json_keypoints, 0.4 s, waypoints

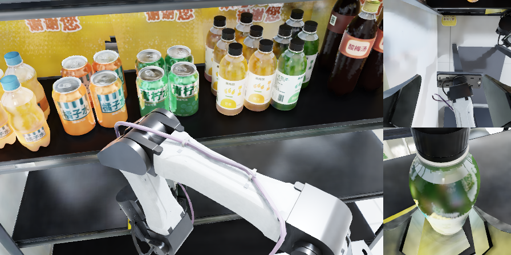R 365 -62 -224, 91 -39 -17, -39 -92 2, 61. L 188 276 311, 46 1 -89, 2 -100 0, 87. Camera -164 -32 486, 72 -11 -69, -16 -99 0
{"right": {"points": [256.2, -15.7, -202.7, 380.6, -24.7, -224.4, 349.2, -99.3, -222.7]}, "left": {"points": [133.2, 274.1, 417.3, 189.5, 222.4, 310.4, 186.8, 329.4, 310.8]}}

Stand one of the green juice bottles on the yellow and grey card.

{"right": {"points": [269.2, -10.4, -206.9, 386.1, -38.3, -225.9, 370.7, -74.8, -225.5]}, "left": {"points": [133.1, 274.1, 417.3, 189.4, 222.4, 310.4, 186.7, 329.4, 310.8]}}
